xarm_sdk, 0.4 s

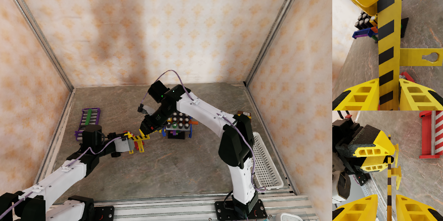R 273 75 195, -23 62 -75, 59 -52 -61, 21. L 276 146 136, 53 -72 -45, -78 -21 -59, 21. Camera -119 16 833, 62 -4 -78, -5 -100 2
right.set_servo_cartesian([273.3, 74.7, 194.7, -140.9, -14.0, 37.3])
right.set_gripper_position(189)
left.set_servo_cartesian([276.2, 145.5, 135.9, -127.6, -42.0, -116.1])
left.set_gripper_position(190)

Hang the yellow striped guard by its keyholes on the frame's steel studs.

right.set_servo_cartesian([273.9, 75.4, 190.3, -141.4, -13.8, 37.3])
right.set_gripper_position(182)
left.set_servo_cartesian([276.2, 145.5, 136.0, -127.5, -42.0, -116.1])
left.set_gripper_position(0)
